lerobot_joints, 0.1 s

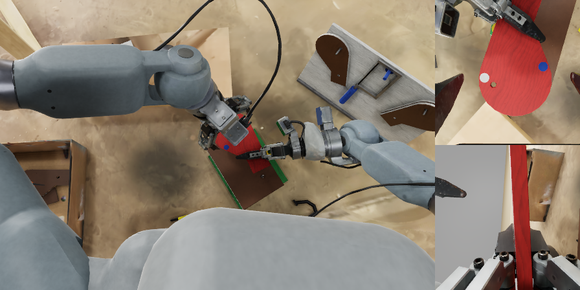R joints -32 49 -50 69 81 -33 -66, 270 2 235, -25 96 -8, 19 -4 -98, 8. L joints -18 -44 75 -116 -11 24 52, 314 23 304, -6 -34 -94, -77 62 -17, 100. Camera 103 41 1190, 20 2 -98, 11 -99 0
{"right_j1.pos": -31.7, "right_j2.pos": 49.0, "right_j3.pos": -49.9, "right_j4.pos": 68.8, "right_j5.pos": 81.3, "right_j6.pos": -33.2, "right_j7.pos": -66.1, "right_grip.pos": 8, "left_j1.pos": -17.8, "left_j2.pos": -44.3, "left_j3.pos": 75.0, "left_j4.pos": -116.3, "left_j5.pos": -10.7, "left_j6.pos": 24.3, "left_j7.pos": 52.4, "left_grip.pos": 99}

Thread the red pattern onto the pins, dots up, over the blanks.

{"right_j1.pos": -31.7, "right_j2.pos": 49.0, "right_j3.pos": -49.9, "right_j4.pos": 68.8, "right_j5.pos": 81.3, "right_j6.pos": -33.2, "right_j7.pos": -66.1, "right_grip.pos": 0, "left_j1.pos": -15.1, "left_j2.pos": -46.8, "left_j3.pos": 76.3, "left_j4.pos": -114.0, "left_j5.pos": -9.5, "left_j6.pos": 24.7, "left_j7.pos": 49.9, "left_grip.pos": 100}
